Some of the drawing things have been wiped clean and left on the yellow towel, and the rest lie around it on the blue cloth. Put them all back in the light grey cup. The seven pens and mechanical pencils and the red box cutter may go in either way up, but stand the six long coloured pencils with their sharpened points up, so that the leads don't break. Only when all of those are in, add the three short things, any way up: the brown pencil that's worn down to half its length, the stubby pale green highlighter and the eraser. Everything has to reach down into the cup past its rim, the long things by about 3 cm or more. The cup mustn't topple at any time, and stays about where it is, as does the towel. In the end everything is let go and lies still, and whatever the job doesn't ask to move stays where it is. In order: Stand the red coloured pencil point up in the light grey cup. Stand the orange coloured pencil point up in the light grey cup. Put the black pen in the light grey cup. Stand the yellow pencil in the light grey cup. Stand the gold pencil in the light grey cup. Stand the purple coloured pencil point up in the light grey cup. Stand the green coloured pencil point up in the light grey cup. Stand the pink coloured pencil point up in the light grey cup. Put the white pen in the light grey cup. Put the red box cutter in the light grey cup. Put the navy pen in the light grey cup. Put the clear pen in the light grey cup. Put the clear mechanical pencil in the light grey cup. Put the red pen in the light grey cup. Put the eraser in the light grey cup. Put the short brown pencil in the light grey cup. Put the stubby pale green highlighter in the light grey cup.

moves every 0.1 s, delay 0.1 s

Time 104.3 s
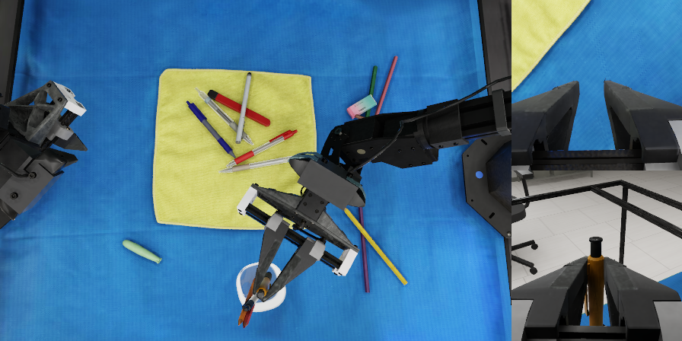C577 R506640244447500415415501553009 L442659290536593500431526432017

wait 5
R500504499
R499508499
R499520498
R499528497
R500535496
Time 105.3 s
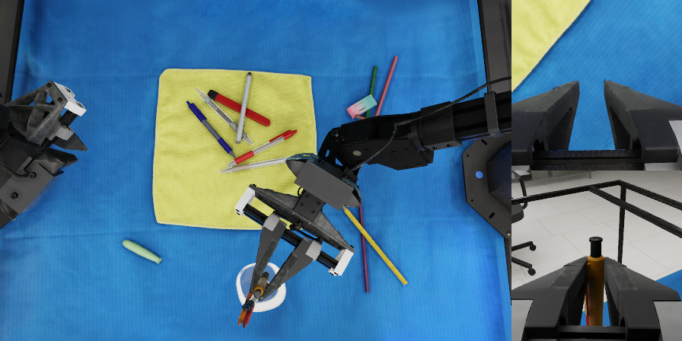C577 R505645244447499415415500553009 L442659290536593500431526432017

R501538495
R503539495
R504538496
R504534498
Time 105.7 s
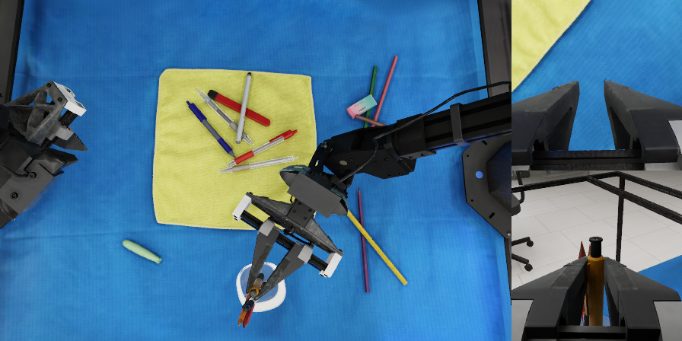C577 R504657243446499416416500554009 L442659290536593500431526432017

R504530498
R504523498
R504516498
R504509498
